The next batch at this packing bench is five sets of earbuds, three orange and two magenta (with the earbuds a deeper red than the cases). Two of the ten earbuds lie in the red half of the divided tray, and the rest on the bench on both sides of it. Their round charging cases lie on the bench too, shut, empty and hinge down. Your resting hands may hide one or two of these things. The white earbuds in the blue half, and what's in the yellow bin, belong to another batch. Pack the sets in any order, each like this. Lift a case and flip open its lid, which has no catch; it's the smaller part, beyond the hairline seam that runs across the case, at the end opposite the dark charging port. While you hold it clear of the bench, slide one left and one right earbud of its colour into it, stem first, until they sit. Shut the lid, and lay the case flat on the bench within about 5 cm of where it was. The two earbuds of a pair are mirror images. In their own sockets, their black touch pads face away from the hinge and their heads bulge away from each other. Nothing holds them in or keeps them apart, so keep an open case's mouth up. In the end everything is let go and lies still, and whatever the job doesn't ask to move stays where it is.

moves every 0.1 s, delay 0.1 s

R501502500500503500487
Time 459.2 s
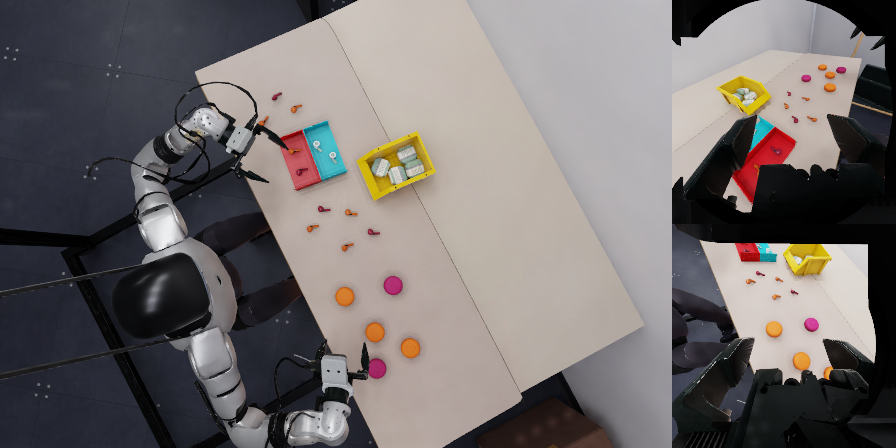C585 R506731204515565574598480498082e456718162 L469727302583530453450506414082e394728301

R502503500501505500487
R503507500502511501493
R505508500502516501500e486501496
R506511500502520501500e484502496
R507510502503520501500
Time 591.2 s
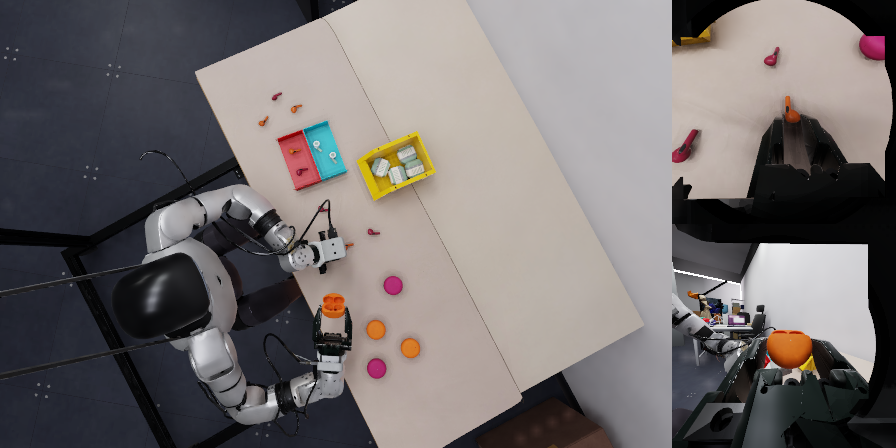C585 R499717226503475597600496496049e454731169 L507769258569571516522500403018e446736283

L500500500500500500492
L500500500500500500493
L500500500500500500495
L500496500500501500505
L500492500
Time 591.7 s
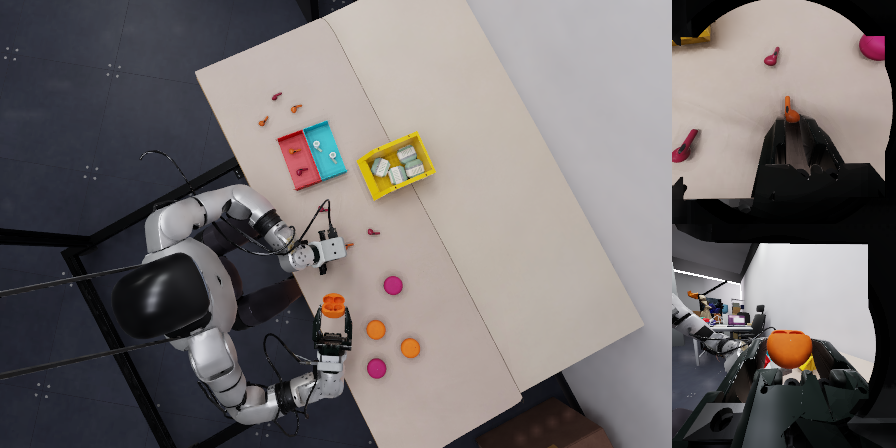C585 R499717226503475597600496496049e454731169 L507769258569571515522499403016e446736284

L497480498502508499500
L494471498503515498500
L493471496503520495500
L493476493502521493500
R499500501 L494478493502521491500
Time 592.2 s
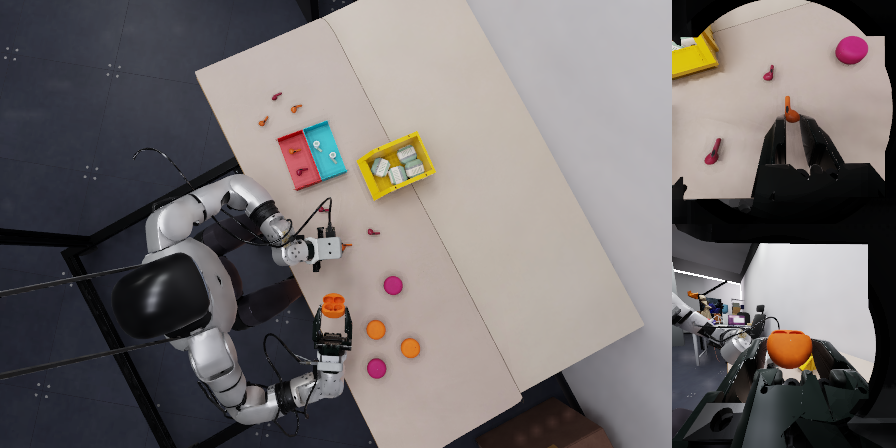C585 R499717226503475597600496496049e454731169 L505761258573568506505503400016e445732289

R499501503 L495478493502522490500
R497503508500498499490 L496479495504522489500e491492516
R495505513500496499490 L496481495505521490500e491492514
R492509519500494500490 L497480497505520489500
R491512522500493500490 L497481499506519489500
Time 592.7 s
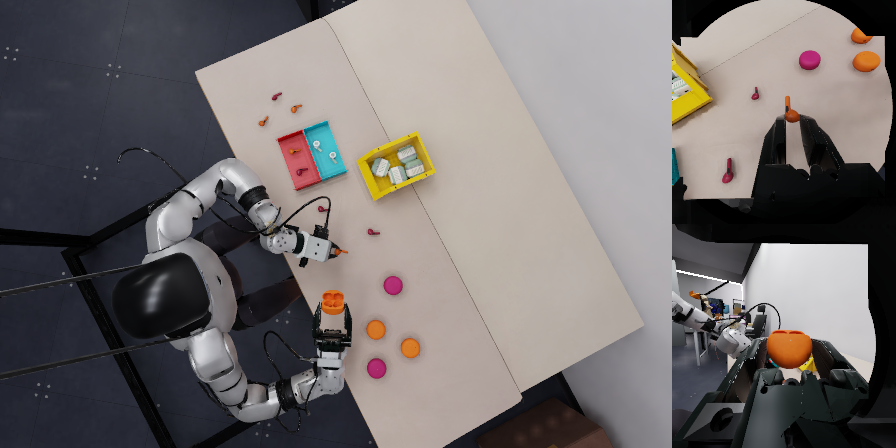C585 R499718228501474597600495498049e455733171 L502753255579558482473508404016e441727297

R490514526500492500490 L497479499507519490500
R490515528499492500490 L496479500510519492500
R489516530499492500490 L494481502512519494500
R489516530499492500490 L492482503513518496500
R488516530499491500490 L491483506515517497500
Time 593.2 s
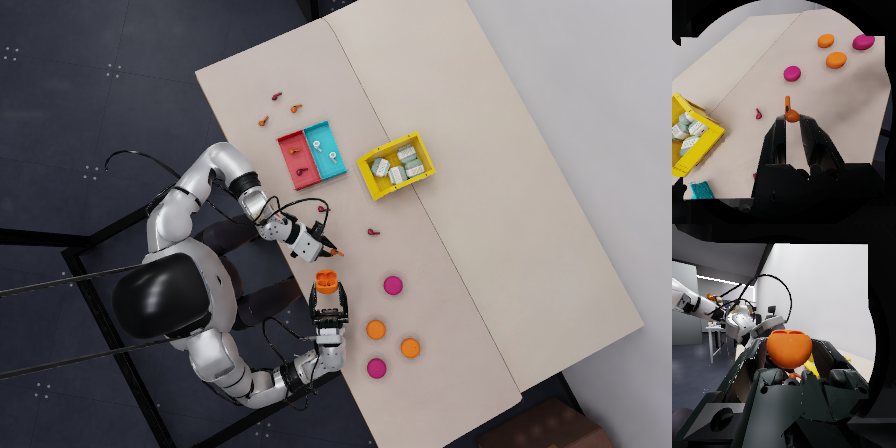C585 R495722239490473596600495509049e458737177 L500744254578552466448524418016e439719304

R488516530498491500490 L491484508517516498500
R488516529498491500490 L491485511518514499500
R488515528499491500490 L490486512518513500500
R489513525499492500490 L490486515519511501500
R490512522499493500490 L490486516520511502500
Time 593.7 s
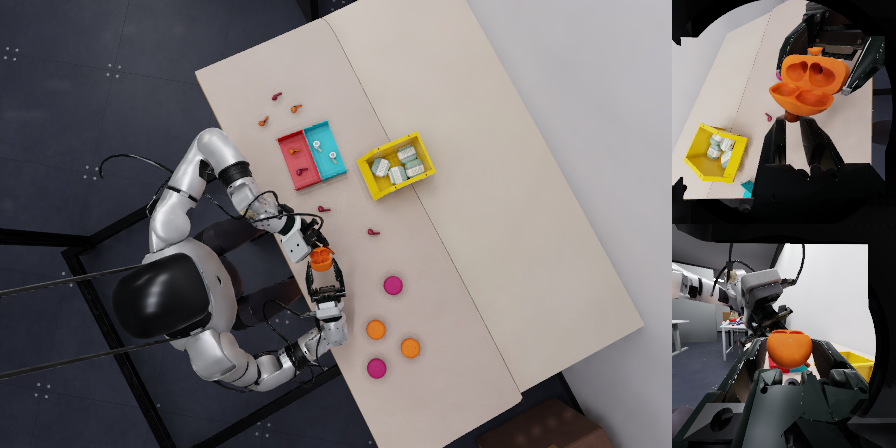C585 R492728251480473594598495519049e461740185 L495736257569561461430543443016e437706307

R491510518499494500490 L490486518520509503500
R491509515499495500490 L489485518520508503500
R492506512499496500490 L489484518520507504500
R494505509499496500490 L489482517520507505500
R495504507499497500490 L491482516518505507500
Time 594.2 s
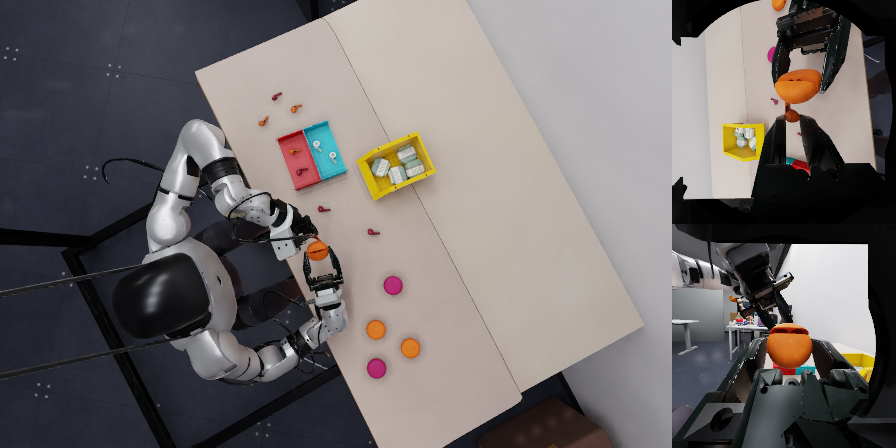C585 R489731256475473593597495524049e463742189 L488730263559576473420552471016e435692307

R495503505 L492483516517503509500
R495500505 L495488514514500514500
R495500504 L499491511511497516500
R495500504 L502493507506493518500
R495500504 L504493505502489519500
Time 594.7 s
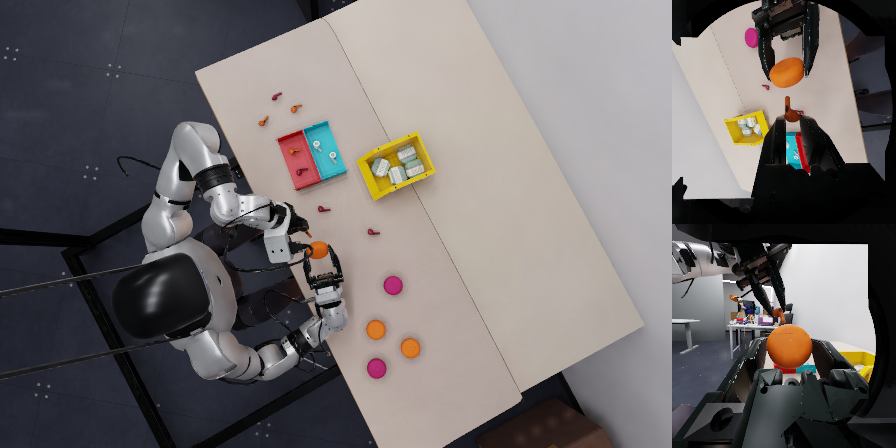C585 R489732257475474593597496525049e463742190 L484724266542590488409541490016e437681302

R495500504 L505494503500486519500
R495500504 L506495502499485518500
R497499503 L506497500499488516500
R498499502 L507498498499490513500
L507498500499494507500
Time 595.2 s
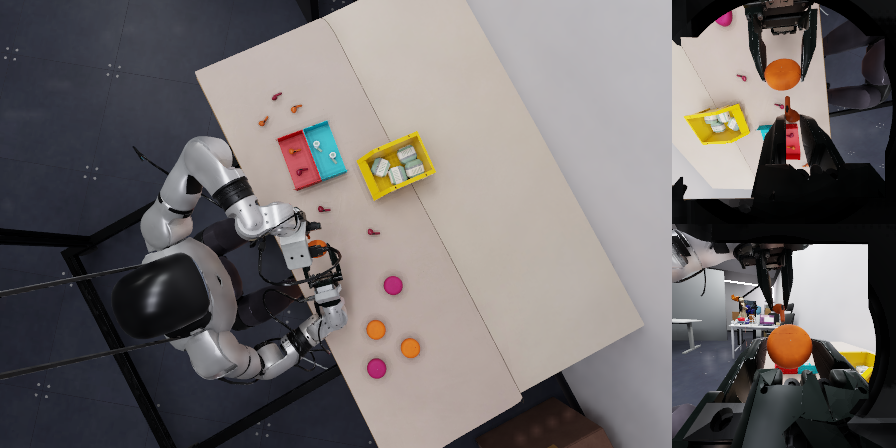C585 R489732258474474593596496526049e463742190 L483723264514599493403512478016e444676293

L507498500500496504500
L507499499500498503500
L507499498
L507499499500499501500
L506500499501500501500
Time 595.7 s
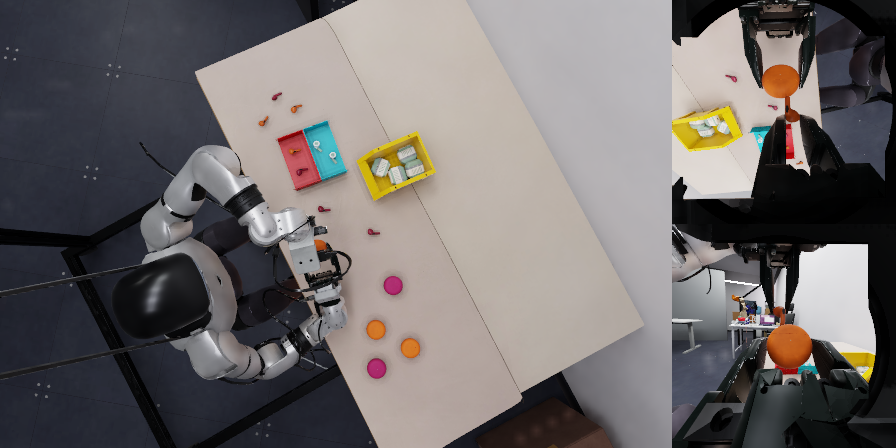C585 R488732258473474593596496526049e463742190 L484724263505600494403503477016e447675289

L506499499
L506499499500501499500
R500498500 L505499499
R500498500 L505498499
R500498500 L505498499
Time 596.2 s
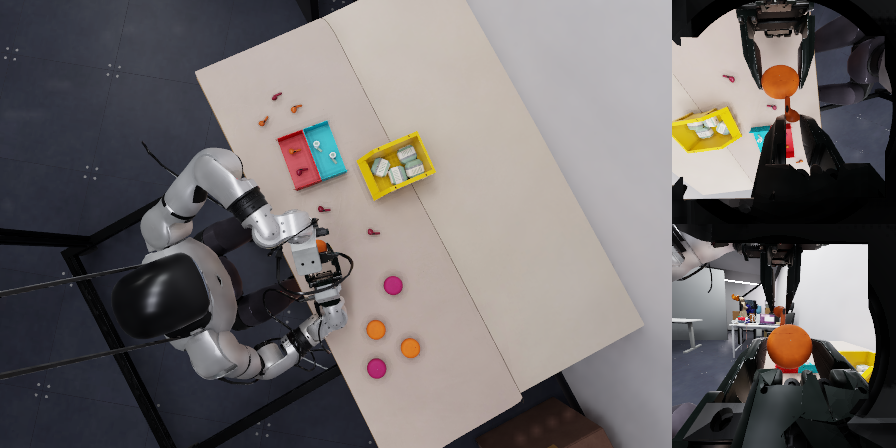C585 R488732258474475593596496526049e463742190 L484725262503600495403501478016e448675288

R499498500 L505498499
R499498500 L505498500
R500498500 L505499500
R500498500 L505498500
R500498500 L505498500
R500498500 L504497502498498498500
R500498500 L504495505497496497500
L501495513493490494500
L499496520490486492500
L495503526487483491500
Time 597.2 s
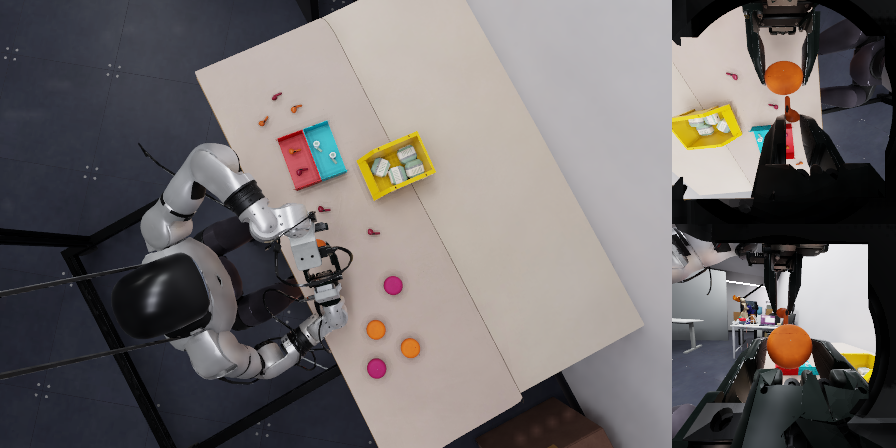C585 R488731258473474593596495527049e463742190 L484724265507599491404504472016e446676292

L495509527487484491500
R501500498 L495515525487484491500
R501500497 L498517520488484490500
R501499495499502501490 L502522509488484490500
R502499494 L506525500488484489500
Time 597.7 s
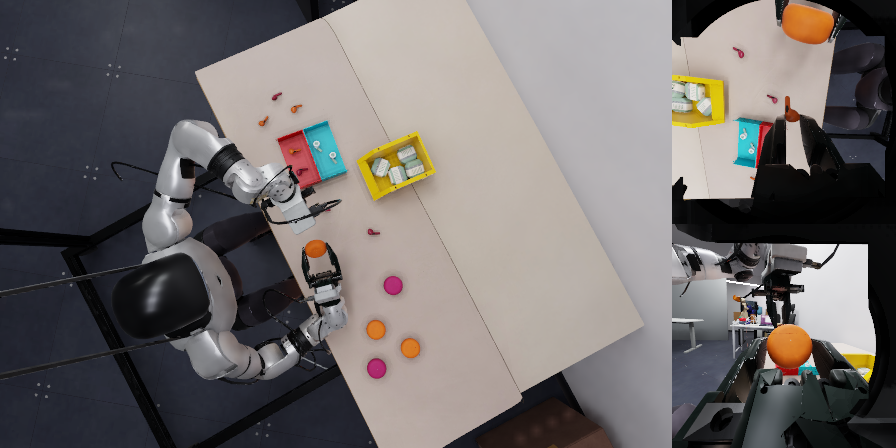C585 R488731258473474593596495527049e463742190 L481732277522595477415507448016e434686305

R503497493 L508528492487484489500
R504497493500502500490 L510528489487483488500
R503498495 L510514491491489491500
R503499495 L511513491492489492500
R503498494499502500490 L512519491491487491500
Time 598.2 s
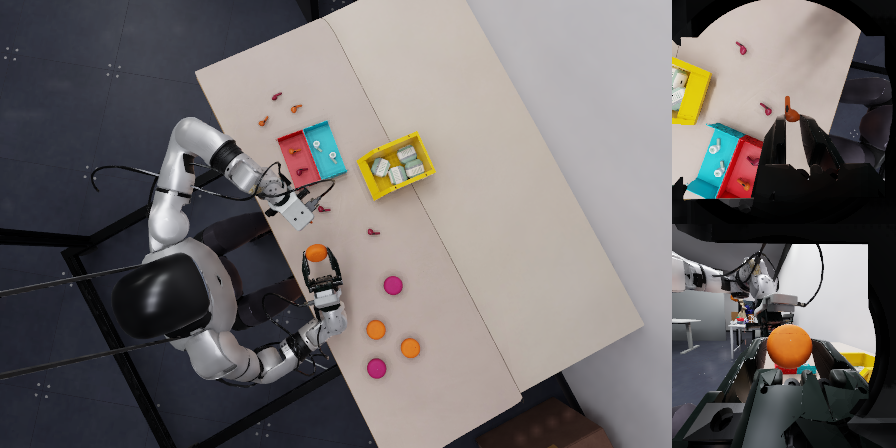C585 R489730255475474593597495525049e463742188 L482745274538587469429506430016e430699310

R503498493499503501490 L509527490489485492500
R503498494 L511522491490486491500e494531501
R503498496 L511510495494490493500e496522500
R503499496 L511508498496492493500
R503499496500502500490 L511508501497492493500
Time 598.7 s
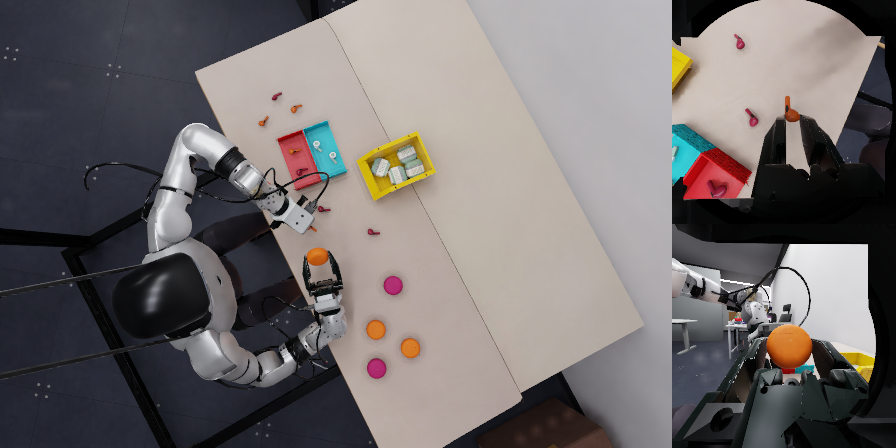C585 R490729253477474594597495523049e462741186 L484757270550579465442501419016e428710310

R502500496 L508510500496493494500
R502500496 L508508502497493495500
R502499497 L507508503498494496500
R502499497 L506508503498494497500
R502500498 L505506504499495498500
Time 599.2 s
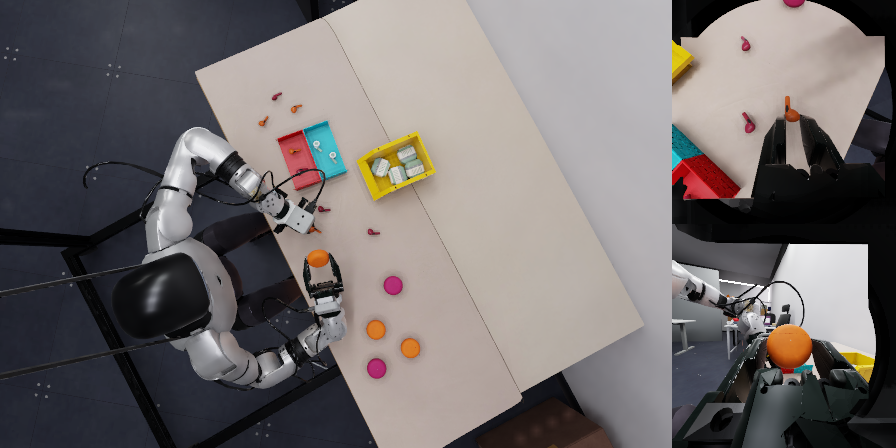C585 R490729252478474594597495522049e462741186 L486761268558574465449499414016e427715310

R502501498 L504506504499496498500
R502501498 L504507505499496498500
R502501498 L503508505499496498500
R502501498 L503506504499497498500
R502501498 L503504504500497499500
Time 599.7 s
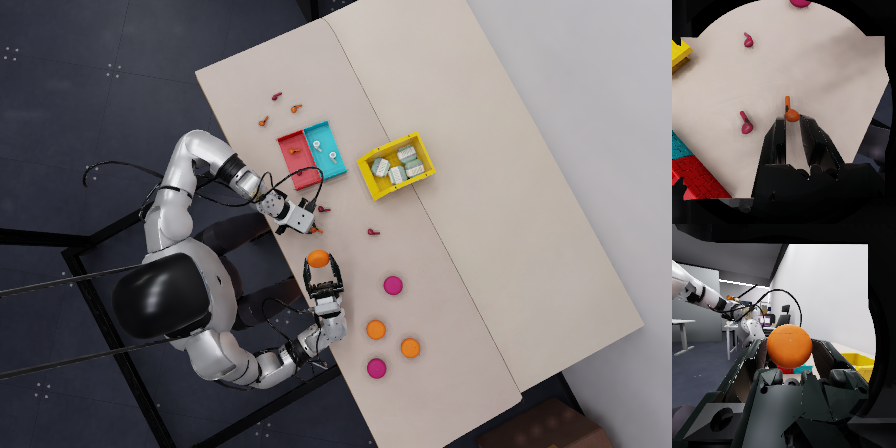C585 R490728252478473594597495522049e462741185 L487763269561571466453498412016e426717309

R502501498 L503503504
R502501498 L502502504
L501502504
L501501504
L501501504
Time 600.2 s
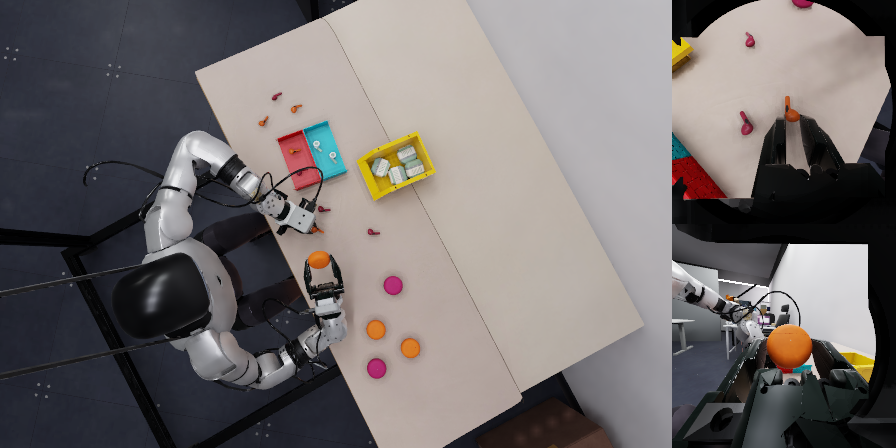C585 R490728252478474594598495521049e462741185 L487764269562571466454498411016e426718309

L501501504
L501501504
L501501504
L501501503
L500501502
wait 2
L501499501
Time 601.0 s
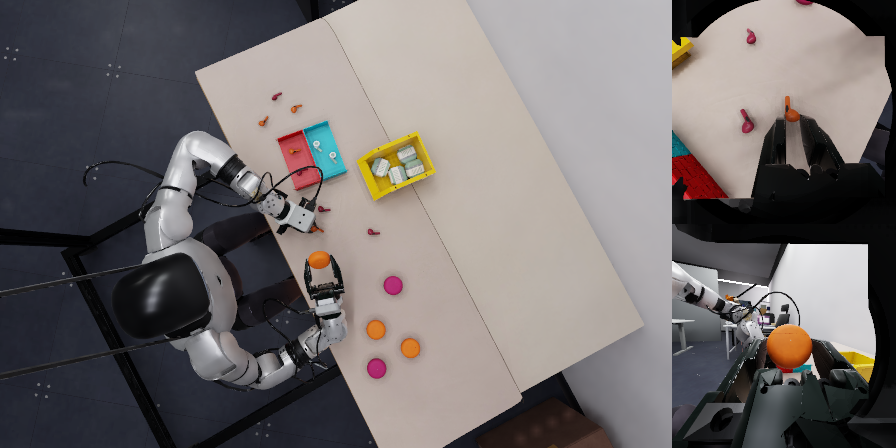C585 R491729252478474594598495521049e462741185 L487765269562571467455498411016e426718309

L501499501
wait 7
L500501500
hold
L500503500
L500505500
L500507500
L500508499
L499508499
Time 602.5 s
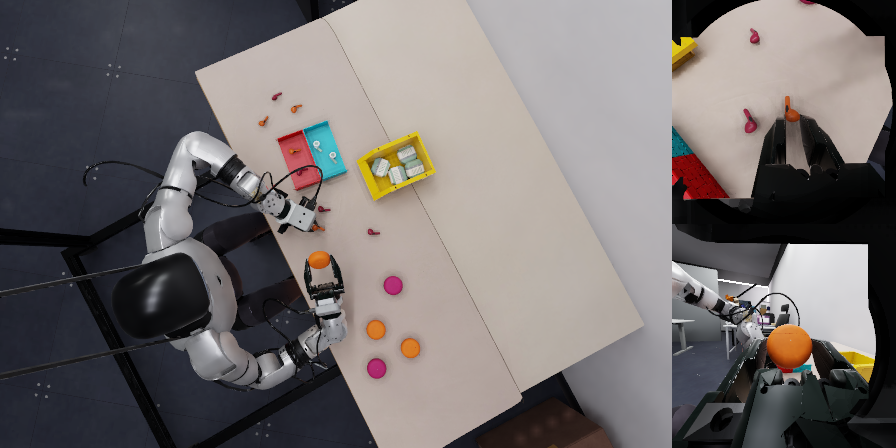C585 R491729252478474594598495521049e462741185 L488766270563571468455499411016e425719309

L499508499
L498508498
L499508498
L499506498
L499504498
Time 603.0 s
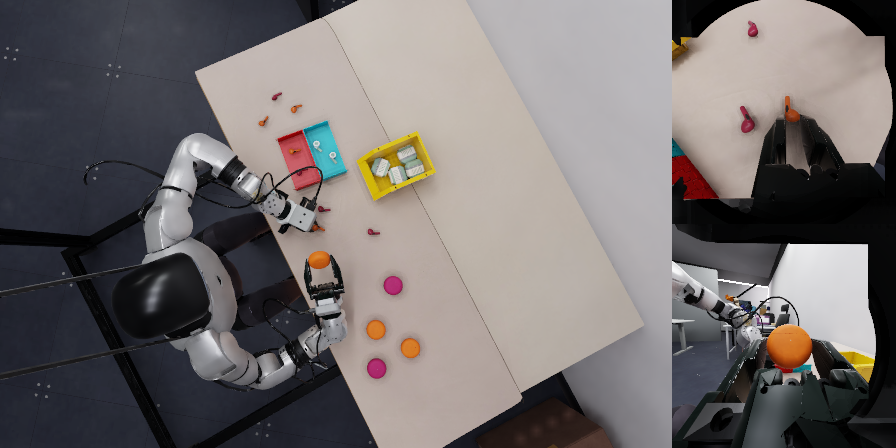C585 R491729252478474594598495521049e462741185 L488768270563571468455499411016e425720309

L498503498
L498503498
L498503498
L499502498
L498502498
L498502498
L499502498
L499502498
L498502498
L498502498
L499502498
L498502498
L498502498
L498502498
L498502498
L498502498
L498502498
L498502498
L499501498
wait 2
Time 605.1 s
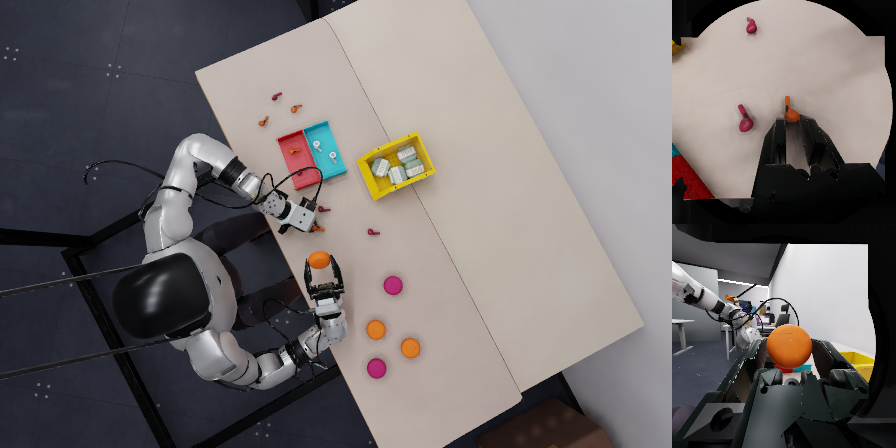C585 R491729252478474594598495521049e462741185 L488769270563571468455499411016e425721308

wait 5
L500500500499500500517
L500500500499500499517
L500500501500500499511
hold
hold
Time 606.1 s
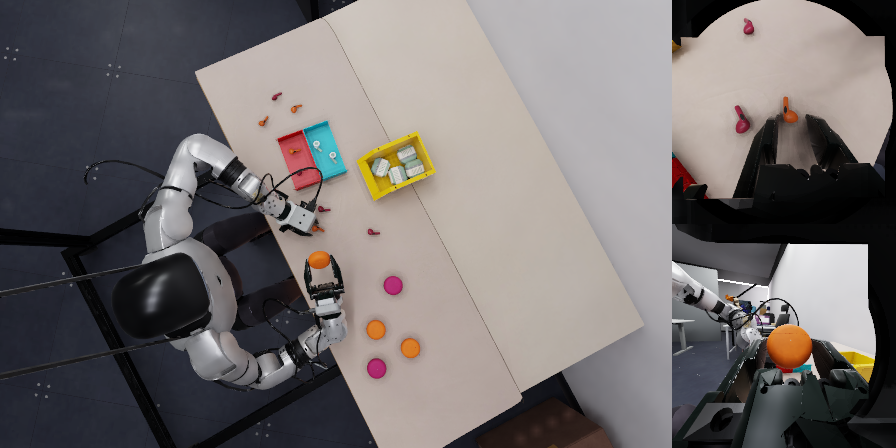C585 R491729252478474594598495521049e462741185 L487769269563570467455498411032e425721308

hold
hold
L499497501500500500509
L498495501500500500509
L496488501499500500505
L496483501
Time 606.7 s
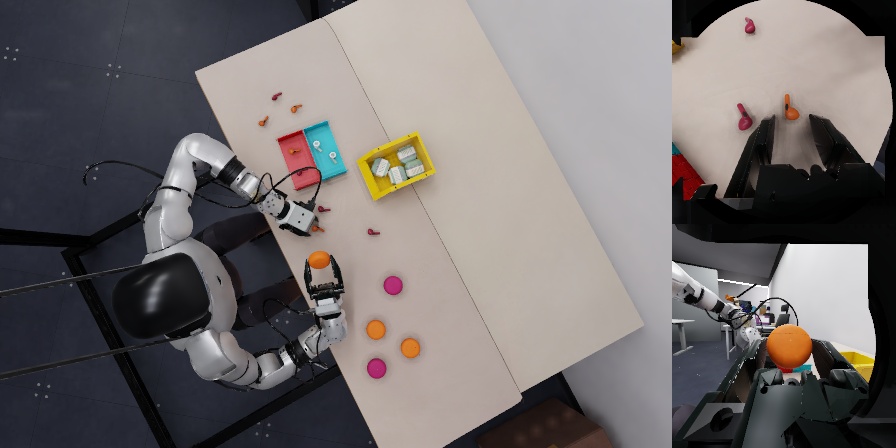C585 R491729252478474594598495521049e462741185 L487768270562571467454499411040e424720309

L497481501
L497483500
L498488500
L500491500
L501494500
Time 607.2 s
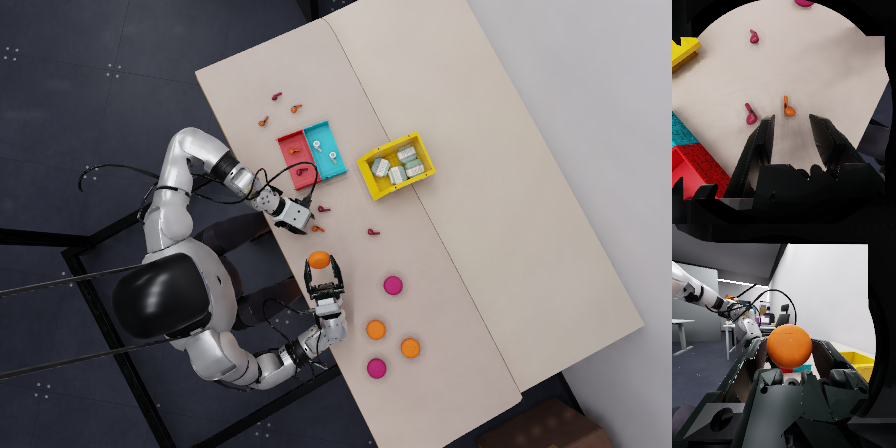C585 R491729252478474594598495521049e462741185 L485763271562571467454498411040e423716310

L501496500
L501497500
L502498500
L501498500
L502498501
L502498501
L502498501
L502498501
L502498501
L501498501
hold
L501498500
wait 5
